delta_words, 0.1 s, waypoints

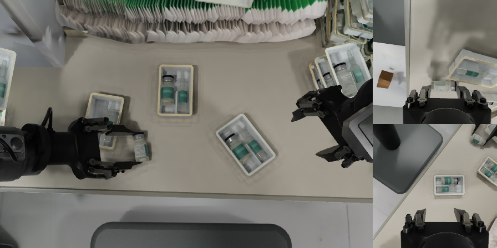R 169 578 122, -17 98 5, -58 -14 80, 60. L -96 692 124, 69 71 13, -19 1 98, 52. Camera 714, -1 97 23, 100 1 0

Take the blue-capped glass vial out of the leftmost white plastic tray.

R right 0 tipright 1 L right 0 tipaway 0 close 11
